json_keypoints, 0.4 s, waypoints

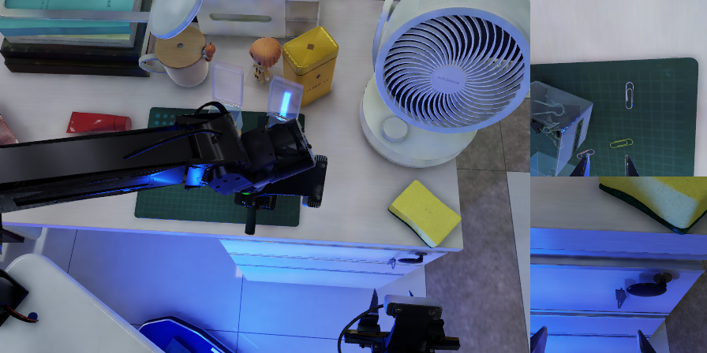R 367 -227 -13, 74 45 -50, 51 -86 -2, 53. L 394 40 82, 31 1 -95, -86 -41 -29, 21. Camera 219 -117 735, 26 23 -94, 57 -82 -5
{"right": {"points": [277.7, -280.9, 46.6, 348.1, -195.4, -12.3, 385.4, -257.9, -13.4]}, "left": {"points": [356.6, 38.9, 196.2, 376.4, 31.6, 76.3, 412.2, 48.8, 88.4]}}

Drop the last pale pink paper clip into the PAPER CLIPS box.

{"right": {"points": [277.8, -280.8, 46.7, 348.2, -195.3, -12.1, 385.7, -258.1, -13.2]}, "left": {"points": [366.3, 19.5, 159.5, 381.9, 11.1, 39.0, 418.3, 28.4, 49.7]}}
